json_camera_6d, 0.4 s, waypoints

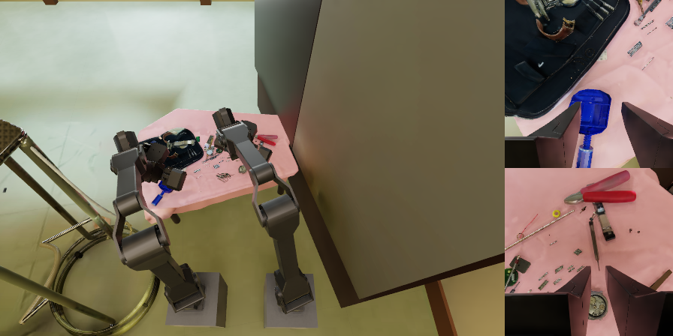R -17 -58 960, 21 5 98, 89 39 -21, 12. L -283 21 912, 15 10 98, 94 30 -17, 35. Camera 873, -1 -51 -86
{"right": {"position": [-0.017, -0.058, 0.960], "rotation": [0.395, -0.918, -0.034, 0.895, 0.392, -0.213], "gripper": 0.012}, "left": {"position": [-0.283, 0.021, 0.912], "rotation": [0.315, -0.948, 0.049, 0.937, 0.302, -0.173], "gripper": 0.035}}

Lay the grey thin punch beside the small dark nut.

{"right": {"position": [-0.006, -0.073, 0.972], "rotation": [0.316, -0.949, -0.026, 0.927, 0.314, -0.203], "gripper": 0.020}, "left": {"position": [-0.266, -0.003, 0.923], "rotation": [0.264, -0.964, 0.029, 0.955, 0.258, -0.145], "gripper": 0.035}}
